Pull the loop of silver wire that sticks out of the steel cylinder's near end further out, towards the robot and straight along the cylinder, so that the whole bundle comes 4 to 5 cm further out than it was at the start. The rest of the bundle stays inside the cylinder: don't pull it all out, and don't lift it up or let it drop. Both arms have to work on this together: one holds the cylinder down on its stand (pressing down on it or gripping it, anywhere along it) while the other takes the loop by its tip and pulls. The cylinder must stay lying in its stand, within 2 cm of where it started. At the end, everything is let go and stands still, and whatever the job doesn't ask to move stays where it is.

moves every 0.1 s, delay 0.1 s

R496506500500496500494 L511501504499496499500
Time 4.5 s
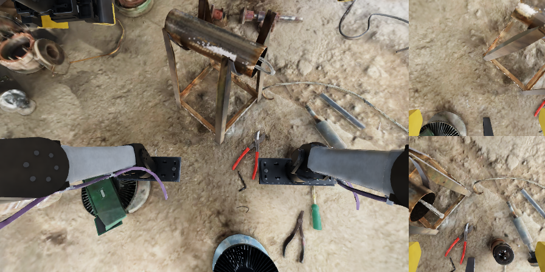C572 R564556329502587549600500497093 L429559333501589546600501498093

R492513500500491500494 L523503507499492497500
R485524500500483500485 L543506515498483495500
R479527502503475500488 L556508521498475493500
R474527504506470500483 L561509526498468492500
R471526506507467501488 L559506530500463491500
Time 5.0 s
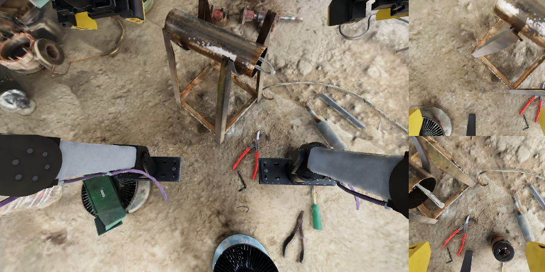C572 R562567327495590543600501510074 L445563337501592540600497505093

R470526509508466501483 L557506531502460491500
R470527510508466501488 L557508529502460491500
R470527510508465501483 L557513527502460491500
R470527510508465501488 L556517526501461491500
R471527512508465502488 L552525523499462491500
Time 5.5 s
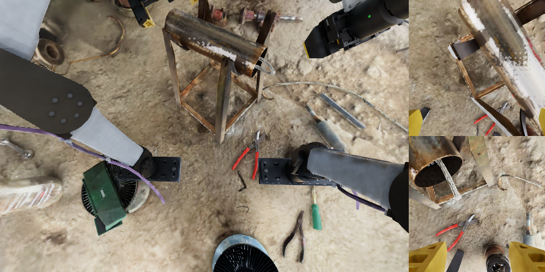C572 R553582327478590538589503545046 L473570349496593536590488542093

R471531512507466502494 L549531521498463492500
R473530513506468503500 L538536516497466493500
R475528512505471503500 L529539513497469494500
R480518511505477503500 L515531507499476496500
R484512509505482503500 L508521506501481497500
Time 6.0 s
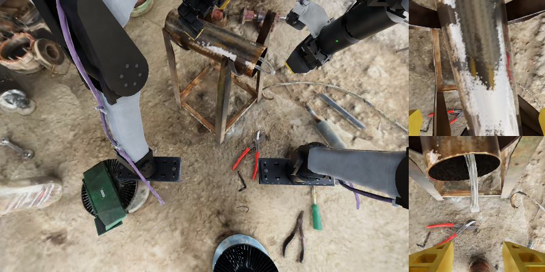C572 R545595330466589529568502574037 L491585358492595529567483573093

R487505505504488503500 L505510504502488498500
R489502502503491503500 L502508501501493500500
R490500500501494504500 L501508500500496502500
R491501499500495504500 L500508499499498503500
R491501499500496504500 L499507498499499503500
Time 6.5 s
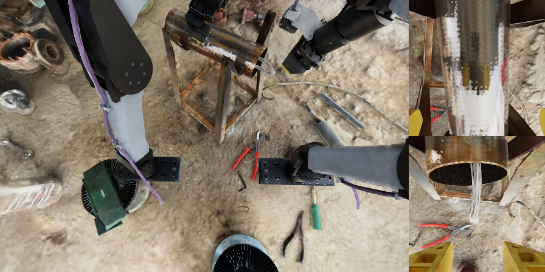C572 R543597332463588529560499580037 L492587360493595531556479580093

R492501499500496504500 L499507498499499503500
R493500499500497503500 L499507498499499503500
R495501499 L499506499499499503500
R497501499 L499505499
R499501499 L498502499
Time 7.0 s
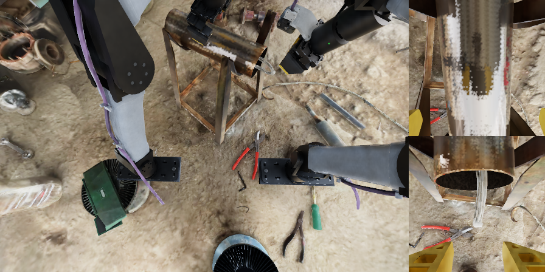C572 R541597332460587528557500582037 L493588360490595530556480581093

L498499499
L498498499
L499498499
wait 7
R498511501 L501507499
R495521503 L503516499
R491532506 L505527500
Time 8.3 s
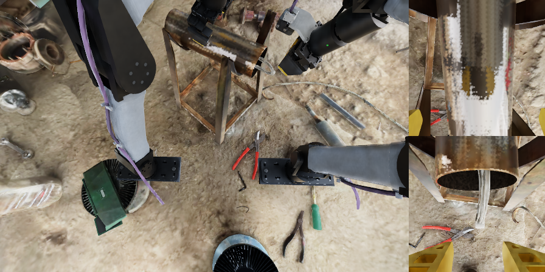C572 R541599331459587527557501582037 L492590359489595529556482581093

R490535512 L509530504
R492530515503501499500 L511523508504499497500
R495523518504502499500 L511517510505499496500
R498512517505503498500 L508513508504499497500
R500506514504503498500 L506511506503499497500
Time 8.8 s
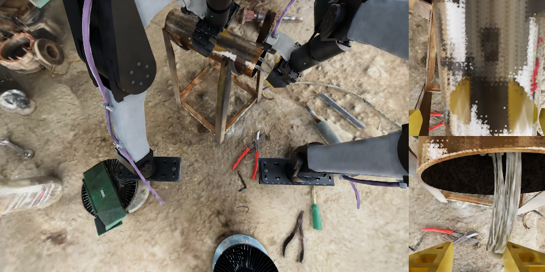C572 R536612331457587523554504584037 L493600359488595528556483581093

R502502510503503498500 L504507504
R503501507502503498500 L503505502
R504501505501503498500 L502503501
R503501503500503498500 L502503501
R503501503500503498500 L501502500
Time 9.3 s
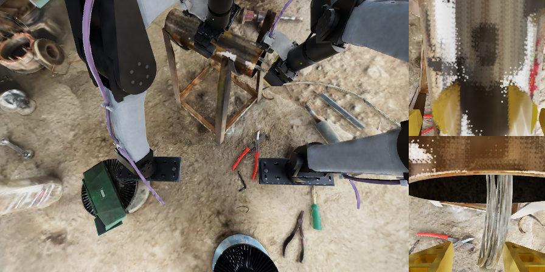C572 R535613334457586526554501584037 L494602361489595530555481581093

R503501503500503498500
R503501502
R503501501
R502501501
hold
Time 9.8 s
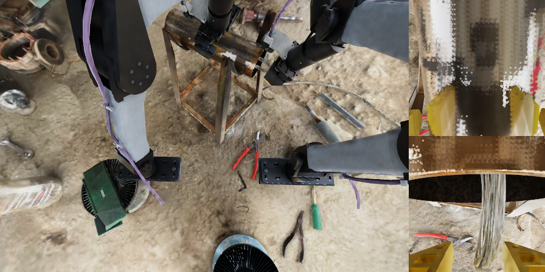C572 R536613334459587527556501583037 L495603361489595530555480581093

hold
hold
hold
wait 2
R500500500500500500464 L500499499500501500490
R500500500500500500464 L500499499500501500490
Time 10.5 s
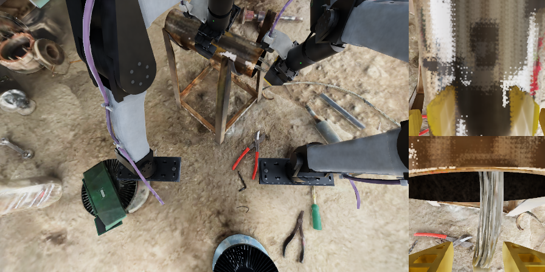C572 R536613335459587527557500582026 L495603361490595530555480581092

R500500500500500500486 L499499498499501501494
L499499498499501501494
L499499498499500501494
L499499498499500500504
R501500499 L499504498
R502500498 L499510498
R507500495 L499510498
R511500491 L499510499
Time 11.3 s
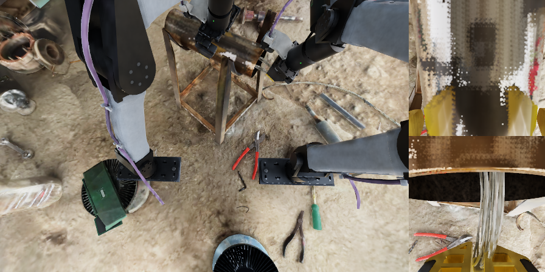C572 R536613335459587527556500583005 L495603361490594531555479581090

R515500487 L500510499
R520499483 L499510499
R523499481 L500509499
R524498481 L500509499
R519498483 L500509499
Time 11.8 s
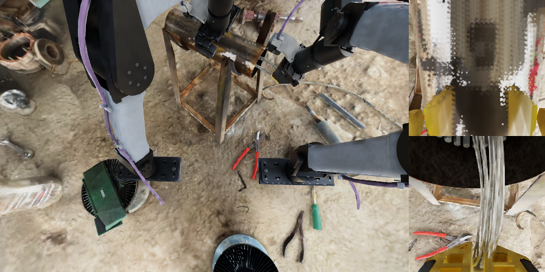C572 R540613332457586529556500583005 L495603361490594532555479581090

R514499484 L500509499
R510499487 L500509499
R507499488 L499509499
R506498489 L500509499
R505498489497500499497 L500509499
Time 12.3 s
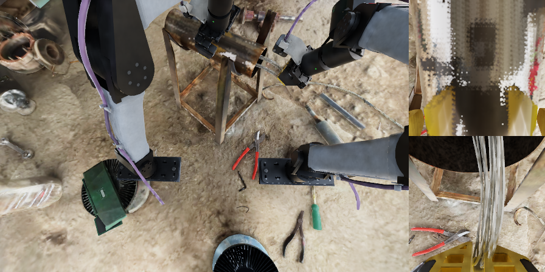C572 R544613331458586529556499583005 L495603361490594532555478581090

R505498489497500499497 L500509499
R505498490497500499497 L500509499
R504498491 L500509499
R502498495 L500509499
R500498498 L500509499
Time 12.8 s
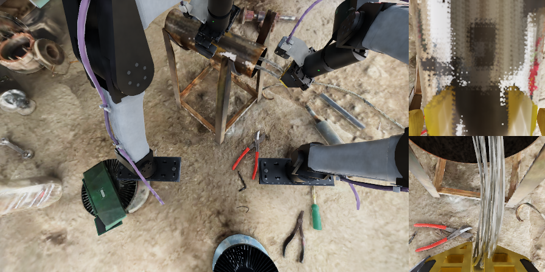C572 R545613329459587527556501583005 L495603361490594532555478581090

R499498500 L500509499
R499498501 L500509499
R499498501 L500509499
R499498502 L500509499
R499498502 L500509499
R499498502 L500509499
R499498502 L500509499
R499498502 L500509499
R499498502 L500509499
R499498502501500500533 L500509499
R499499502501500500533 L500509499
R499498502501500500522 L500509499
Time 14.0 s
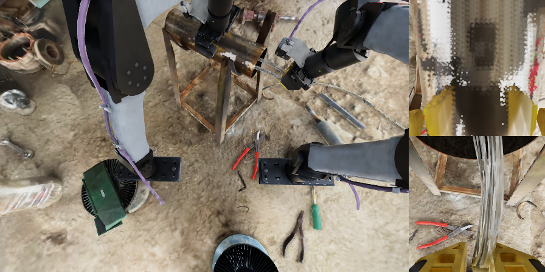C572 R545613328459587527556501583025 L495603361490594532555478581090

R499498502 L500509499
R499499502 L500509499
R500499502 L500509499
R501491501501501500505 L499501497498500501514
R501483501501501500505 L498492496
R502470499500500501513 L496476494
R502462496499500501511 L495461492
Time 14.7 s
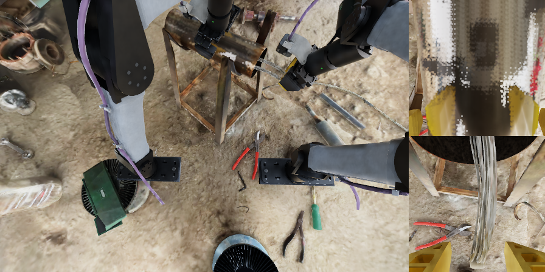C572 R546610329460587529556499583043 L494603361490595531555479581093

R502463493498500501509 L494451491
R501467489496500502500 L495449493
R500478488495500502500 L495459494
R499486489495499502500 L496470494
R498495490496499502500 L497484495
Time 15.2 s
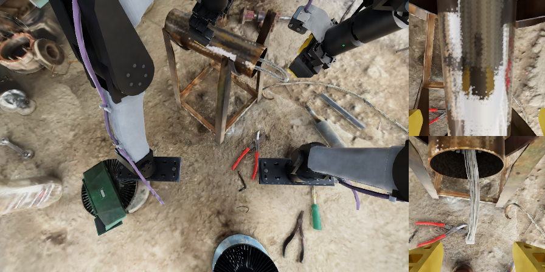C572 R547595330460587531557497582055 L493588359490595531555480581093

R498499492497499502500 L499490498
R499501495 L501493501
R499500497 L503492503
R499500498 L504492504
L504492505
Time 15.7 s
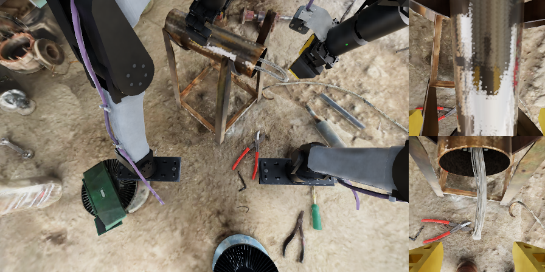C572 R547594328460587528556499583055 L492587357488595528555483582093

L504494504
L503499503
L501503501
L501504501
L500504501
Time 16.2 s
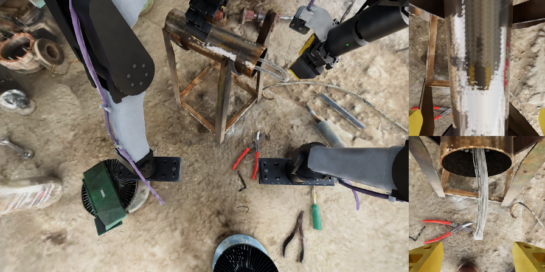C572 R547594328459587528556500583055 L493584358490595531555480581093

L500502501
hold
hold
hold
hold
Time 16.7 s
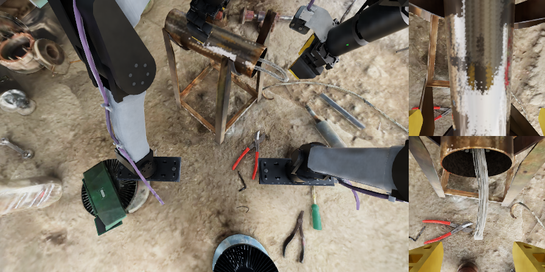C572 R547594328459587528556500583055 L493585358490595530555481581093

hold
hold
hold
hold
hold
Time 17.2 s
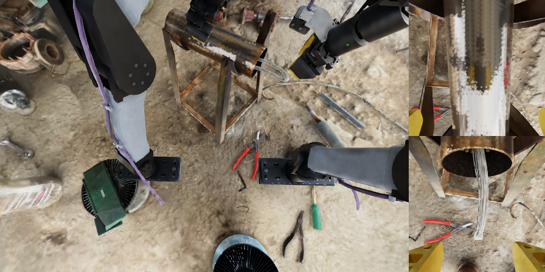C572 R547594328459587528556500583055 L493585358490595530555480581093

hold
hold
hold
hold
hold
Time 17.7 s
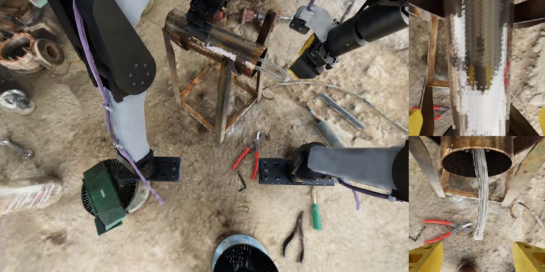C572 R547594328459587528556500583055 L493585358490595530555480581093

done
